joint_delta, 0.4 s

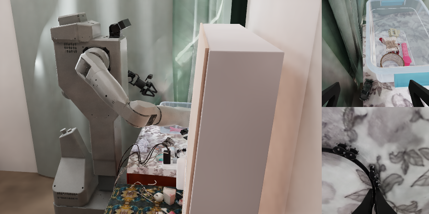R joints -62 -43 89 90 19 -10 72, 567 -154 24, 1 0 -100, 77 64 1, 4. L joints -53 1 21 -155 7 44 18, 278 289 226, 84 -6 -53, -8 -100 -1, 89. Camera 560 -1747 873, -11 93 -34, 99 12 0

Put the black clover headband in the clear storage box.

R481489489529488491533496 L500500500500500500500499
